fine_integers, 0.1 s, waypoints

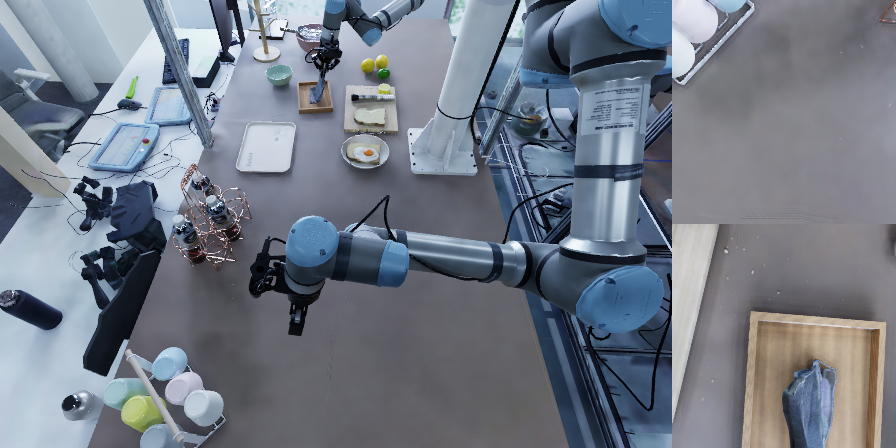R 511 -359 123, 19 4 -98, 96 19 20, 9. L 488 819 289, 17 -3 -99, -6 -100 2, 88. Camera 392 1105 1033, 2 -57 -82, -100 -4 0
51138,-35870,12343,19084,23307,2347,898,48784,81927,28906,31051,-865,2605,8759

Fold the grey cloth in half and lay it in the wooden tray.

51220,-35806,12343,19093,23291,2336,0,48786,81925,28909,31051,-866,2606,8760
